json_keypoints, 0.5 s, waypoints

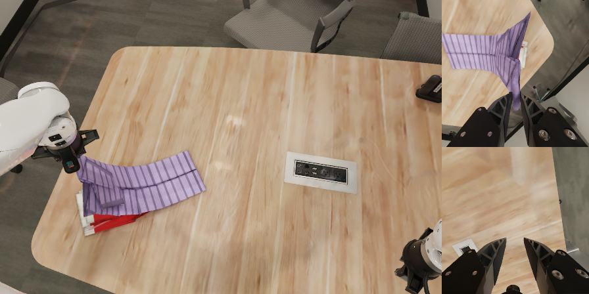R 293 -439 236, 0 0 -100, -94 34 0, 33. L 372 395 300, 6 23 -97, -62 77 15, 12. Camera 90 -53 1054, 45 10 -89, 21 -98 0
{"right": {"points": [293.6, -439.7, 356.0, 318.4, -448.4, 235.9, 268.5, -430.4, 236.0]}, "left": {"points": [364.3, 366.8, 416.3, 361.6, 407.0, 302.1, 381.5, 382.6, 297.5]}}

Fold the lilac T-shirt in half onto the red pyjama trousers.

{"right": {"points": [293.7, -439.9, 356.2, 319.1, -448.8, 236.1, 268.3, -430.4, 236.2]}, "left": {"points": [316.0, 428.7, 403.7, 315.4, 464.0, 288.6, 328.6, 449.3, 285.7]}}
